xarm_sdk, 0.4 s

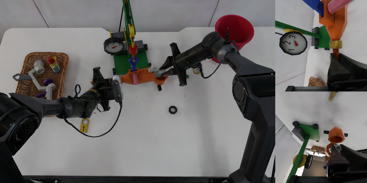R 422 -121 119, 3 65 -76, -97 -16 -18, 20. L 388 90 99, 72 -29 -63, -68 -17 -71, 16. Camera -8 -24 853, 43 1 -90, -1 -100 -2
right.set_servo_cartesian([421.8, -121.2, 119.4, -167.0, 38.8, -72.2])
right.set_gripper_position(167)
left.set_servo_cartesian([388.3, 90.1, 99.2, -131.3, -18.7, -96.4])
left.set_gripper_position(137)

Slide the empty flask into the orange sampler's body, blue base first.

right.set_servo_cartesian([421.0, -105.5, 116.0, -167.6, 39.0, -72.8])
right.set_gripper_position(0)
left.set_servo_cartesian([388.3, 90.2, 99.2, -131.3, -18.7, -96.3])
left.set_gripper_position(0)
